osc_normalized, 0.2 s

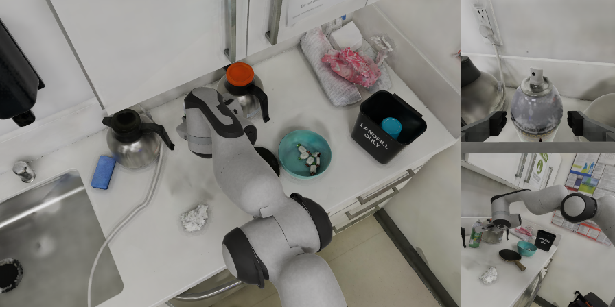R 786 307 138, 65 54 -54, 64 -77 1, 77. Camera 84 206 1212, 46 0 -89, -2 -100 -1

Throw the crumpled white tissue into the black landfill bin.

[-0.141, -0.079, 0.080, -0.021, -0.005, 0.031, -0.99]
